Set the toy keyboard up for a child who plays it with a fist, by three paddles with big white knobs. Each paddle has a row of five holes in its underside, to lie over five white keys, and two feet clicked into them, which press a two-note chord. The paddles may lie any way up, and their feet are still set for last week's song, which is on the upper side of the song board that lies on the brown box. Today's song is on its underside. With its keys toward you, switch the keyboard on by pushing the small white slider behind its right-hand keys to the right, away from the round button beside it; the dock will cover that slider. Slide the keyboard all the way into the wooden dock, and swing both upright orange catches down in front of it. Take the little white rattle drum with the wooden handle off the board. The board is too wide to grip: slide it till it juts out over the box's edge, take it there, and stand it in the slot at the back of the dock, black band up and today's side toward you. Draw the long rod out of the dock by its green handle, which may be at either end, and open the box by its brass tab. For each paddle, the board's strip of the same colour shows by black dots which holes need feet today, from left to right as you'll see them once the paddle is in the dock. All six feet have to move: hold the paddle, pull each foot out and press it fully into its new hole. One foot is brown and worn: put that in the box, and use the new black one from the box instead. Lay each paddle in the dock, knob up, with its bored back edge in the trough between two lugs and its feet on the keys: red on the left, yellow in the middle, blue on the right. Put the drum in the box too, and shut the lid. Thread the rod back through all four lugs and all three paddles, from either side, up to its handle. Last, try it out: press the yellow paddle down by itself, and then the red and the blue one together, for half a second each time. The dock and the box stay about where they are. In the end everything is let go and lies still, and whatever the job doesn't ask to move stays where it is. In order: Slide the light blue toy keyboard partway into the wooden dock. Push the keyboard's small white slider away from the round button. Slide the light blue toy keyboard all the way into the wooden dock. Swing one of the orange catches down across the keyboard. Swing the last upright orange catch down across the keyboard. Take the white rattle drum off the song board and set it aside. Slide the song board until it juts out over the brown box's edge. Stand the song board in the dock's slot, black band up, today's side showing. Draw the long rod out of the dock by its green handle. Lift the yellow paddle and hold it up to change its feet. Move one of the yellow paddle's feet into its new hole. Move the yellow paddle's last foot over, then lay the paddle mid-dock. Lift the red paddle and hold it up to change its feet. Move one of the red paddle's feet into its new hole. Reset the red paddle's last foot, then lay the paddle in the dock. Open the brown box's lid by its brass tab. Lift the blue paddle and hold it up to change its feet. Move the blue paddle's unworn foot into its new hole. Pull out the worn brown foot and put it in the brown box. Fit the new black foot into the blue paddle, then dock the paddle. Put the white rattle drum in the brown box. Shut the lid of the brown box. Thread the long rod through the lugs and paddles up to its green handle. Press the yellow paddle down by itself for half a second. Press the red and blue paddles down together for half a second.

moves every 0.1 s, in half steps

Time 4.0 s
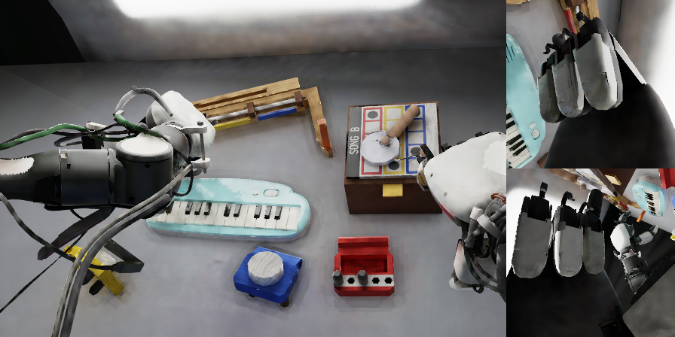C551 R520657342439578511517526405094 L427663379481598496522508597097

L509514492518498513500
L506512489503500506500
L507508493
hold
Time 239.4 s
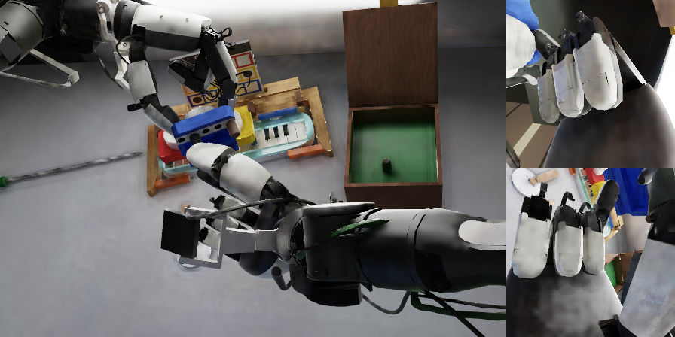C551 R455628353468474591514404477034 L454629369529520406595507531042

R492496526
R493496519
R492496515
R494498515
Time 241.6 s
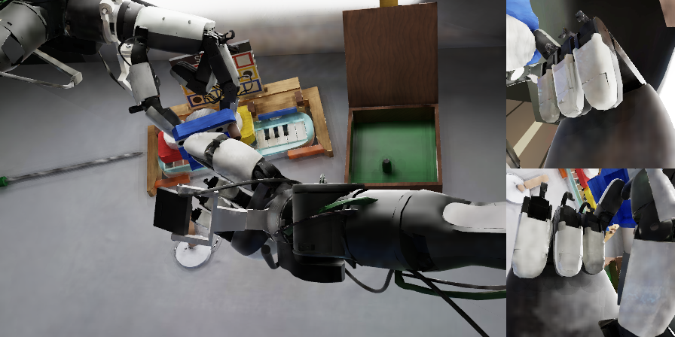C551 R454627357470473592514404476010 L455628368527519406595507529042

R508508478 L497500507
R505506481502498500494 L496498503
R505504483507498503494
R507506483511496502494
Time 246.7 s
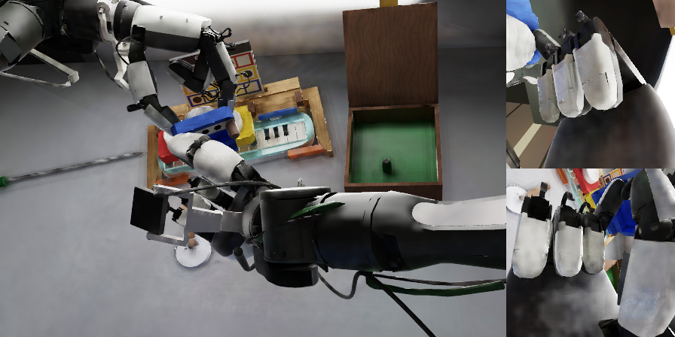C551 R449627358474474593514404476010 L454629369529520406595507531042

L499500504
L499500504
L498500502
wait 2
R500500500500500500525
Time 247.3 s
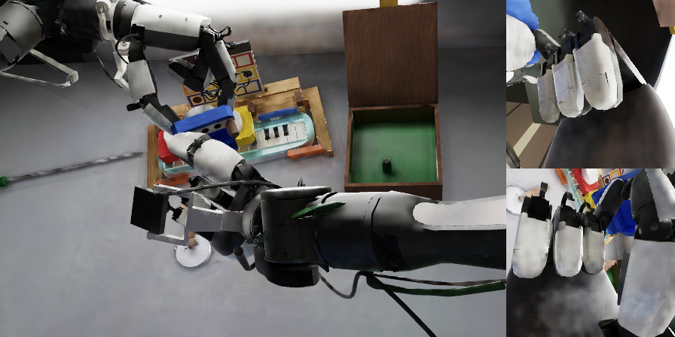C551 R449627358474473593514404476011 L454628369529520406595507531042

R500500500500500500525
R500500500500500500517
R500500500500500500511
R500502500500502500508
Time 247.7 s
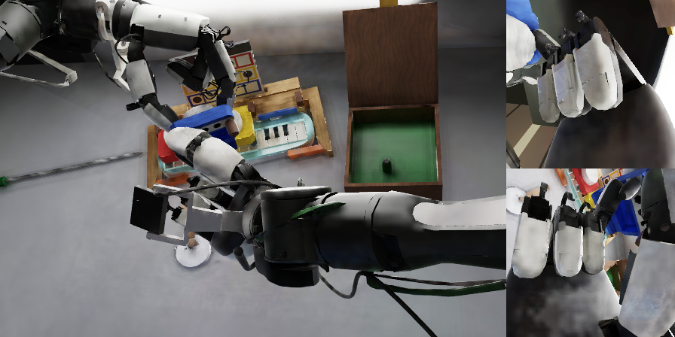C551 R449627358474473593514404476022 L454629370530520407595507532042

R500502500500502500507
R500500500500500498506
R502500502500500498505
R515504479500500500505
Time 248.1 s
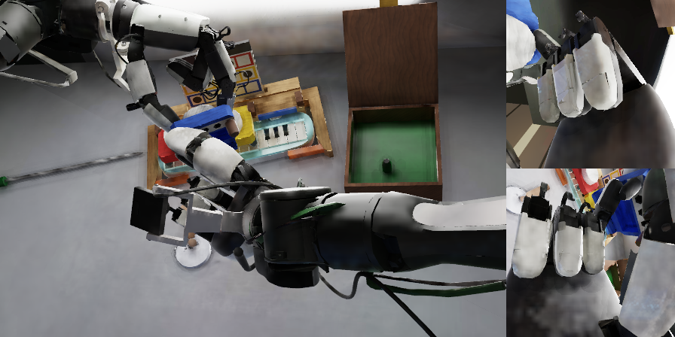C551 R449626358474473593514404476023 L454628369530520407595507532042

R525510455500500500505
R544514470500498498505
R547512492498494498505 L497504509
R549506512500498498505 L495504509
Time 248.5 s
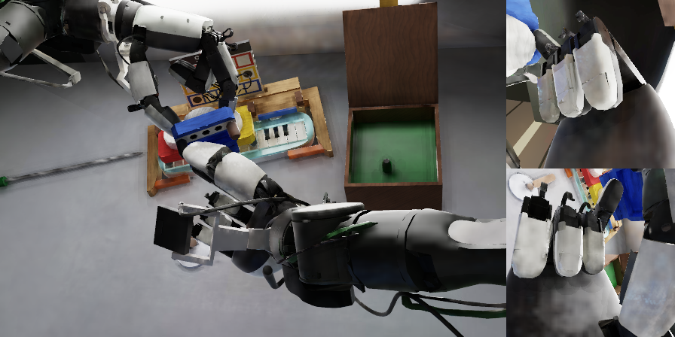C551 R454628353471473592515404476024 L454628368528519406595506530042

R539504514500502498505 L495502507
R530506507 L497502505
R523504504
R523504504498498500500
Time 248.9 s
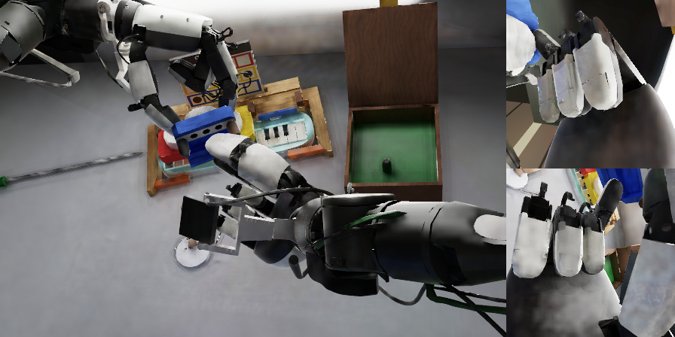C551 R461629355471473592514404476024 L454628369529520406595507530042

R523504506
R521504507
R519504503
R517504503498498498500
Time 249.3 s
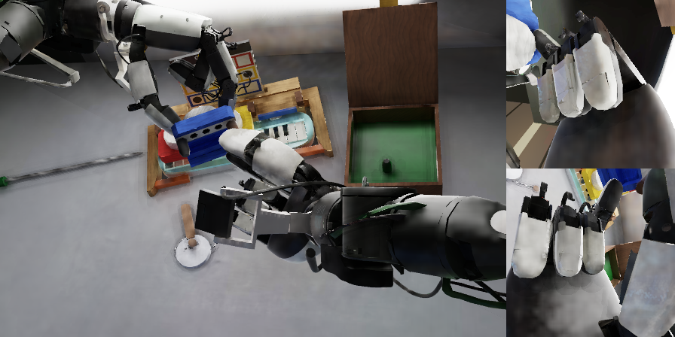C551 R464629356470473592514404476024 L454628369529520406595507531042

R517504503
R515502504
R506502501
hold
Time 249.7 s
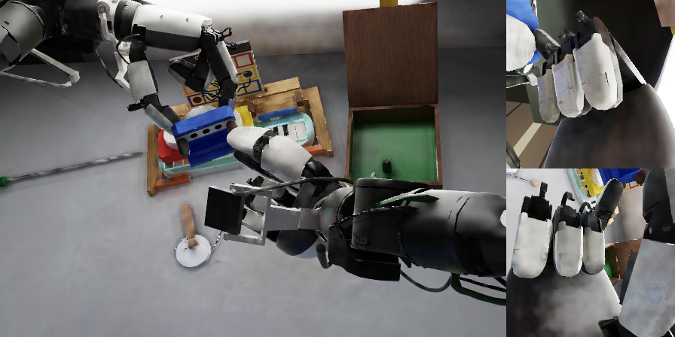C551 R466629357470474592514404477024 L454628369529520406595507531042

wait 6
R493496507
R490494514
R491492518
R491494516
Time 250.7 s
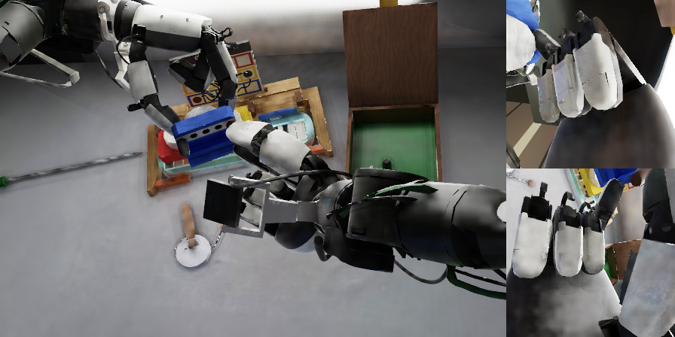C551 R465629359470474592513404477024 L454628369529520406595507531042

R491496516
R493496517
R494496513
R494494511
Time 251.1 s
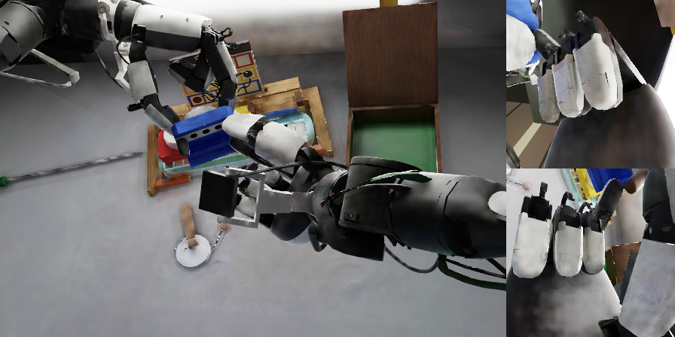C551 R464628362470474592513403477024 L454628369529520406595507531042

R494494511
R495496509500500502473
R499498504500500500473
R498498502500500500485
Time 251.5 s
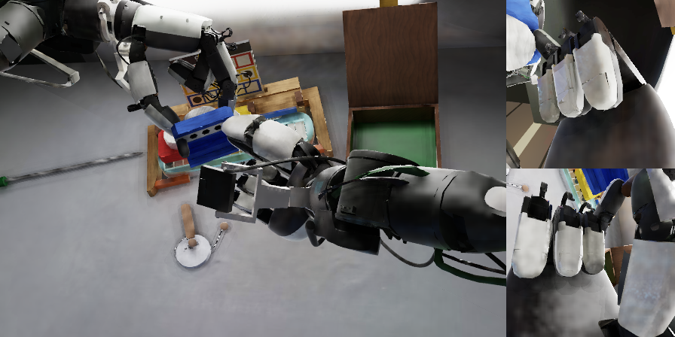C551 R464628363470474592514404478010 L454629369529520406595507530042

R498498502500500500494
R498498502500500500494
R498498502500500500494
hold
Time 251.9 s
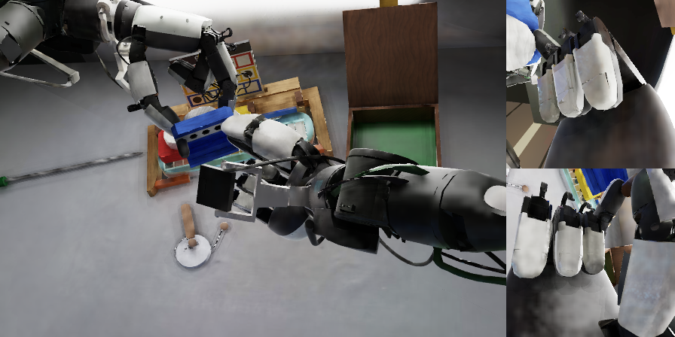C551 R464628363470475592513403478010 L454629369529520406595507531042

hold
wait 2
R504500489
R511502480
R511506472
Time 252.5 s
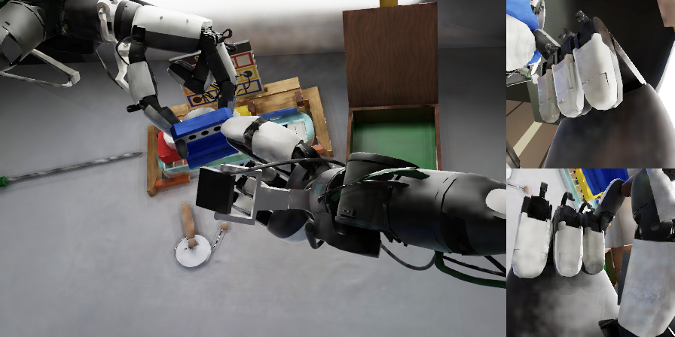C551 R464628361471474592514404478010 L454628368527519406595507529042

R513508467
R508508478489502506494 L499502506
R504504489478504516494 L497500505
R504498497474506525494
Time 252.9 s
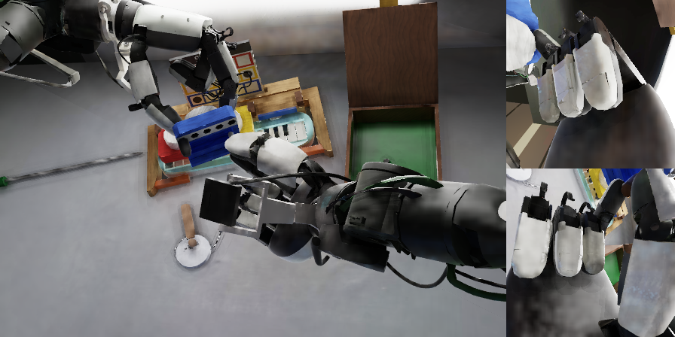C551 R465630357471480594518403485010 L454629369529520406595507531042

R507494503474506527494
R513498506476508526494
R513500506476510528494
R509502503488506524494
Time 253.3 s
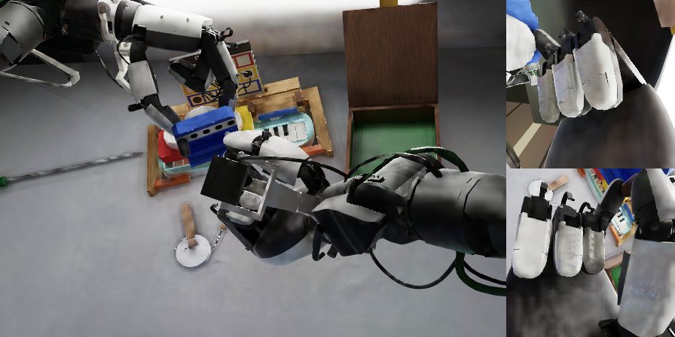C551 R464628356474489596537407500010 L454629369529520406595507531042

R506506501495504519494
R511506502511500506494
R513502504521496494494
R511500502527492489494
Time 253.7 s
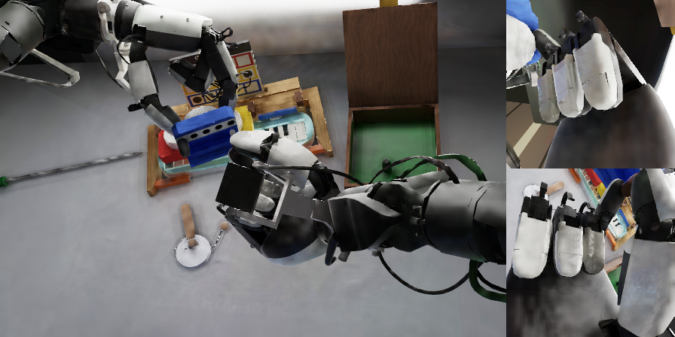C551 R465628356471479593539408491010 L454629369529520406595507531042

R509498503530492487494
R509502503530494487494
R506504499534490484494
R501508496534488484494
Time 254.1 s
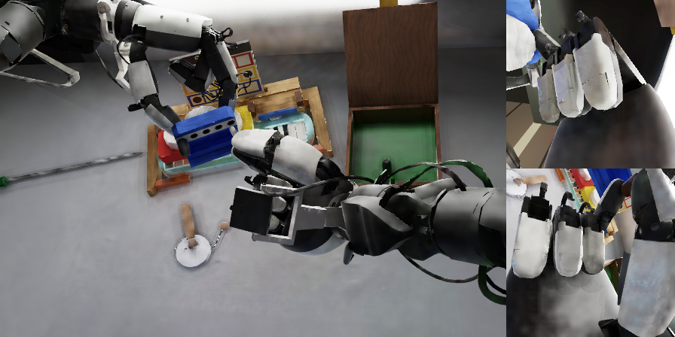C551 R466628357462462584531409473010 L454629369529520406595507531042

R501508496534488484494
R499510494532490482494
R499510496532492482494
R504506499519506493494
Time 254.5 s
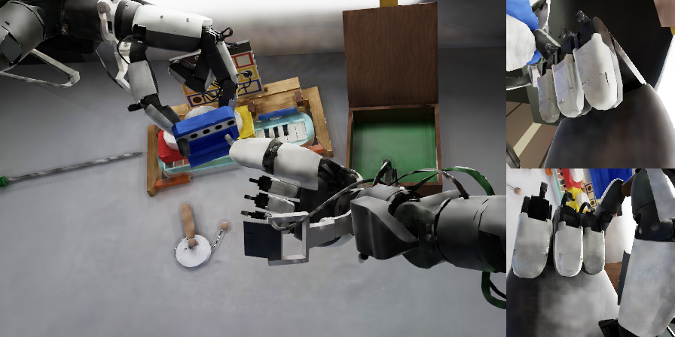C551 R466629356450449570522414453010 L454629369529520406595507531042

R504504497511514494494
R506502499492524501494
R506498499481528507494
R506496499473528511494
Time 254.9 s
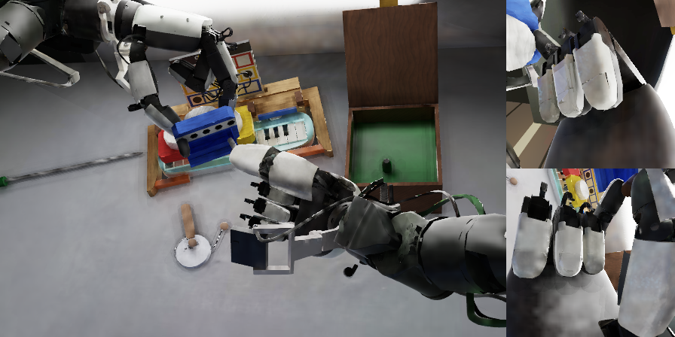C551 R466630355459453578515412454010 L454629369529520406595507531042

R506496499471526511494
R506496499469524511494
R506498497467522510494
R504496499479516508494
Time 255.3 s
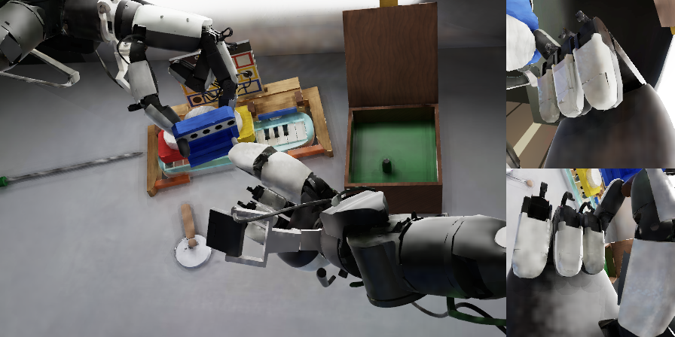C551 R466630355473467590514406470010 L454629369529520406595507531042

R506496501491508506494
R504498499
R504498499
hold
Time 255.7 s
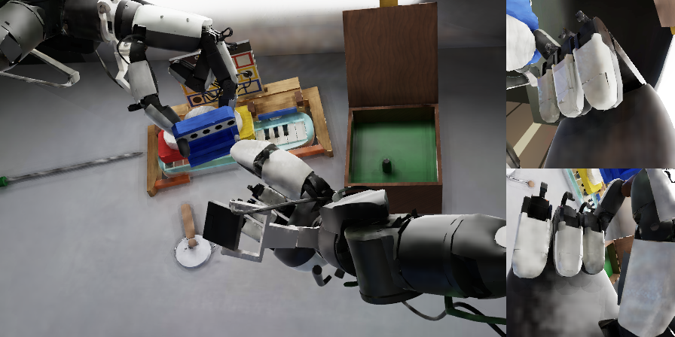C551 R466630355475468592515405471010 L454629369529520406595507531042

hold
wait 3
R514508508502494486494
R525514514503488471494
R541514526501492469494
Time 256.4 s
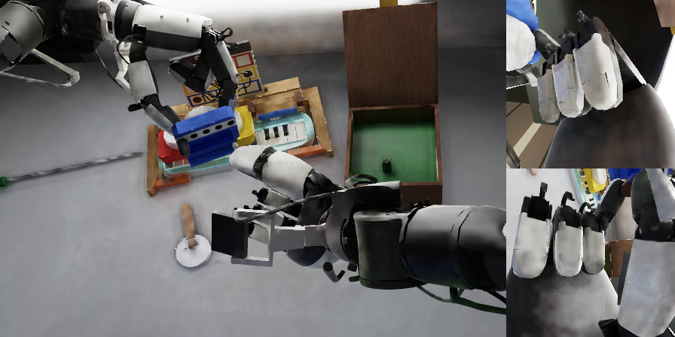C551 R467631355462471588504405470010 L454629369529520406595507531042

R548514532501494467494
R548514530501494467494
R543512529501494467494
R539514526501492467494
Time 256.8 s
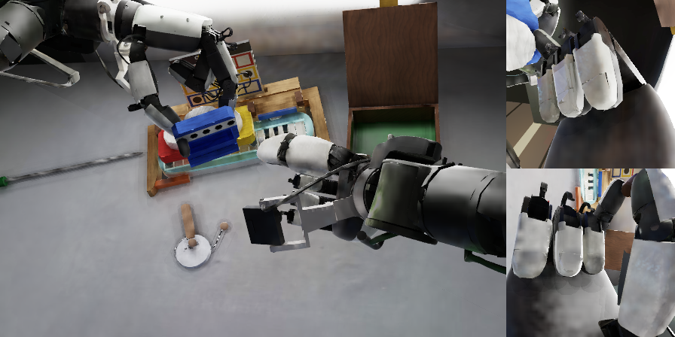C551 R474635359448481583483407468010 L454629369529520406595507531042

R533514525503490467494
R533514525503488467494
R535514525502488465494
R535514525502488465494
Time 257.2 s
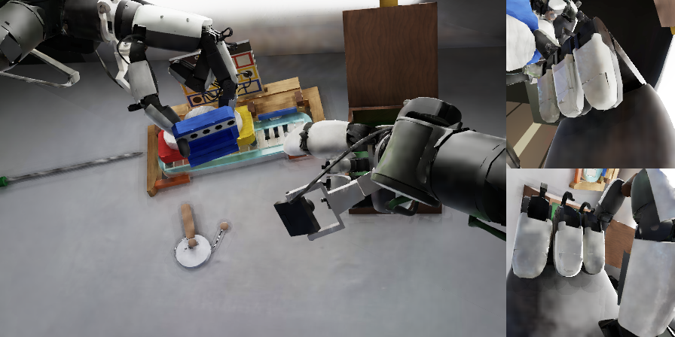C551 R482637362437494577463415463010 L454629369529520406595507531042

R532514523502488465494
R530514523502488465494
R530516523504486465494
R530516523504486465494
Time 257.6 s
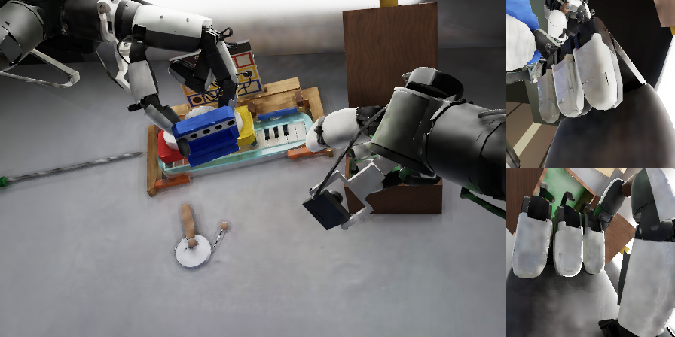C551 R488641366429509570448427457010 L454629369529520406595507531042

R528514524502486465494
R528514524502486465494
R528514524504486465494
R528516522504486465494
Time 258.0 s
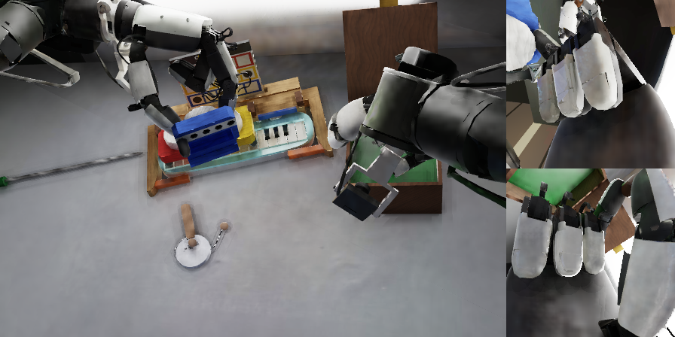C551 R494643369427524563437440450010 L454629369529520406595507531042

R526514522504486465494
R526516522502486463494
R526516522502484463494
R526516522504484465494
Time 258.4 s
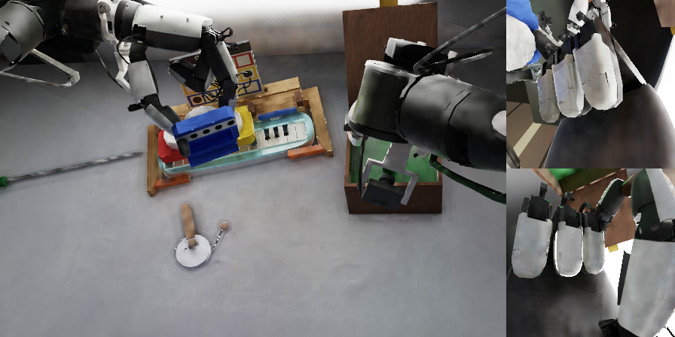C551 R501647373429544555429461441010 L454629369529520406595507531042

R526516522504486465494
R528518520502486463494
R527520518502484463494
R526520520502484463494
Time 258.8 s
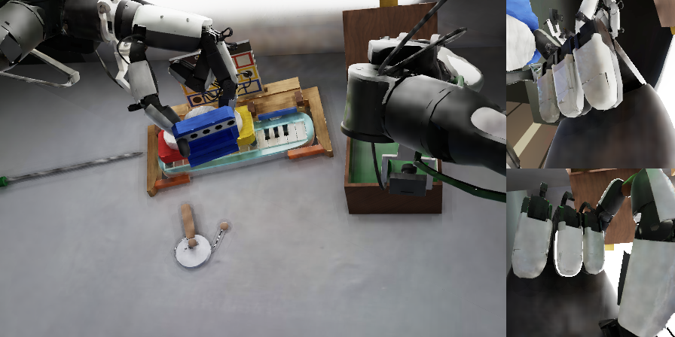C551 R507649377437560549429481432010 L454629369529520406595507531042

R528520520502484463494
R526518520504484465494
R525520518504484463494
R527522516502484463494
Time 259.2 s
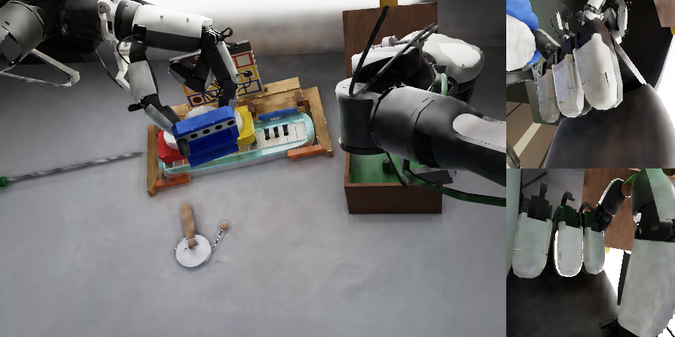C551 R513652380449574544434500424010 L454629369529520406595507531042

R525522516502484463494
R521526515502486465494
R516530513503486467494
R507524507501492480494
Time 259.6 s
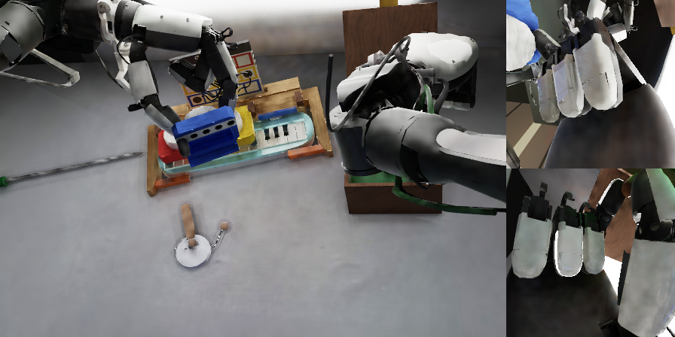C551 R517656383463583541443515419010 L454629369529520406595507531042

R501524504499496492494
R500524502
R504526501
R502522502
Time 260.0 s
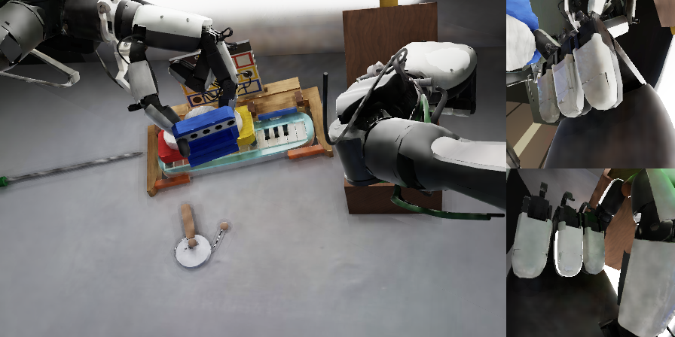C551 R518660383465584541444516419010 L454629369529520406595507531042

R500520502
R498518502
R500520500
R500518502
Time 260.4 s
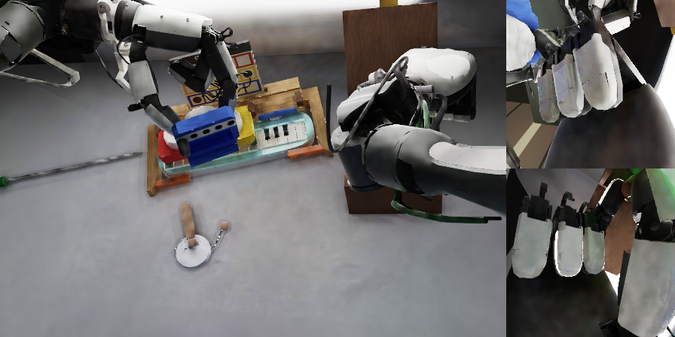C551 R518663384465584541444516419010 L454629369529520406595507531042

R500512500
R498506500
R498504500
R498504500
R500504500
R500504500
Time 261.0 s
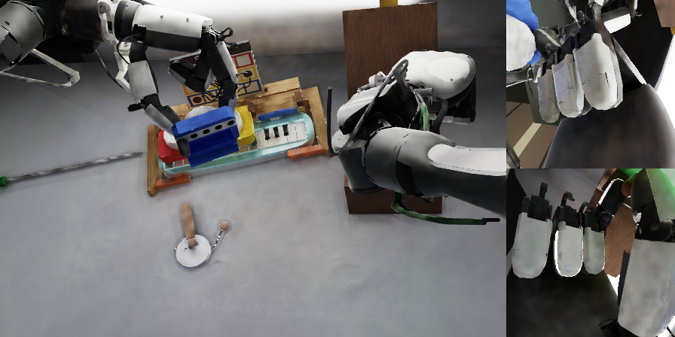C551 R518664384465584541444516418010 L454629369529520406595507531042

hold
R500502500500500502521
R500502500500500502521
R502500500500500500513
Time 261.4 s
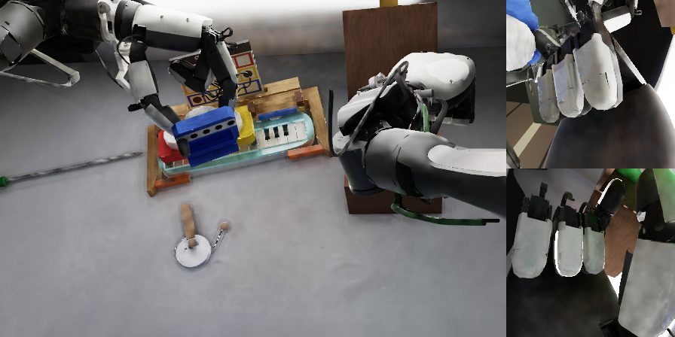C551 R518664384464584541445516418015 L454629369529520406595507531042

R502500500500500500510
R502500500500500500507
R500500500500500500506
R500500500500500500505
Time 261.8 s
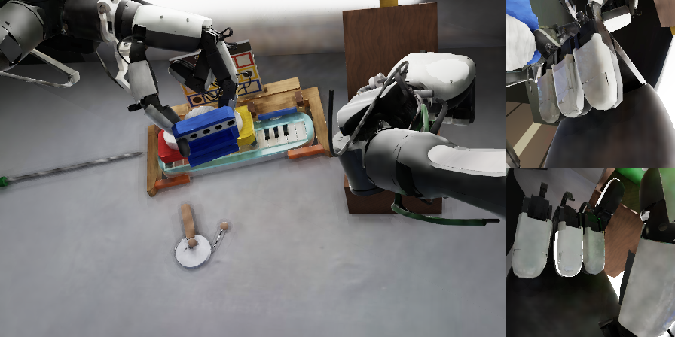C551 R518664384464584541445516418020 L454629369529520406595507531042

R500500500500500500505
R500500500500500500505
hold
R491488493494506499500
R484476487485512496500
R471480483479518497500
R460492480475522498500
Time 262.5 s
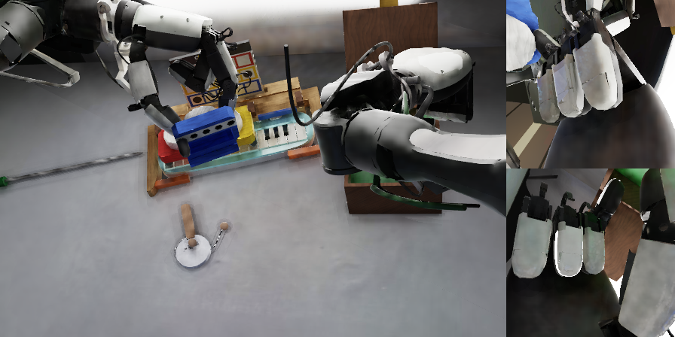C551 R517662380471590533438509422020 L454629369529520406595507531042

R456502479476520500500
R459502483480516499500
R467502487484514499500
R479500493492510499500
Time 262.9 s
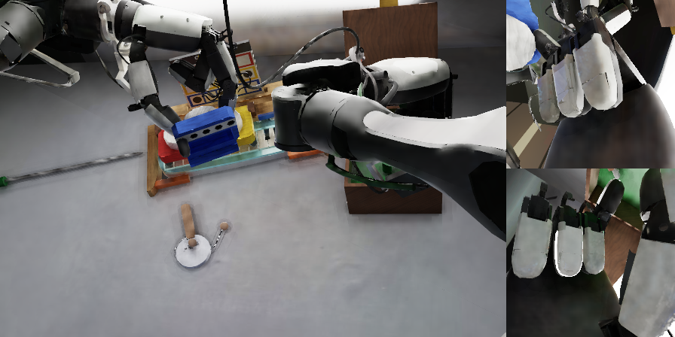C551 R511662377476594524430500429020 L454629369529520406595507531042

R483498495492506499500
R485498492490506500500
R483498493490510500500
R481500493490508500500
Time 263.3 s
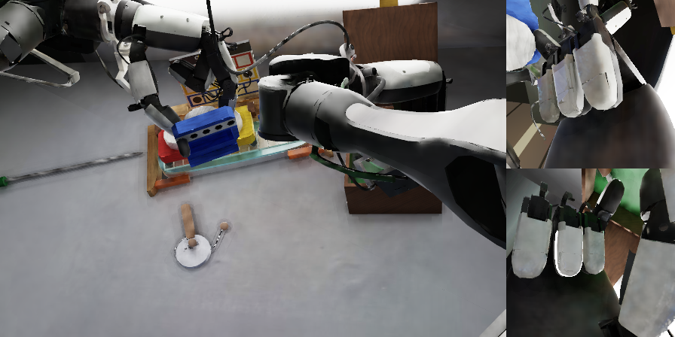C551 R510662376478596519427496432020 L454629369529520406595507531042

R481500493490508500500
R483500495494506499500
R489498498
R492498499
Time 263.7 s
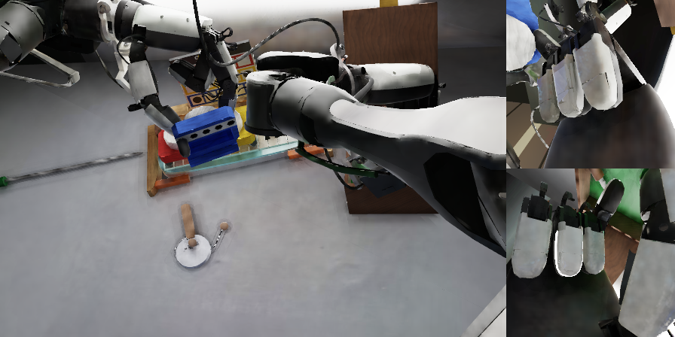C551 R507663374479597516424494435020 L454629369529520406595507531042

R496498501
R496498501
R496498501
R496498501
R496498501
hold
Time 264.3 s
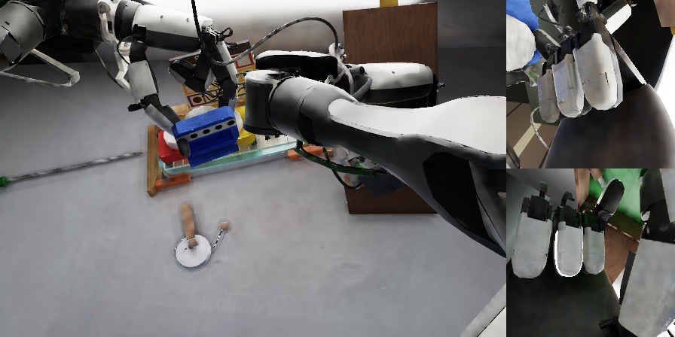C551 R507663374479596516424494435020 L454629369529520406595507531042

hold
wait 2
R500510500
R498518500
R496520501
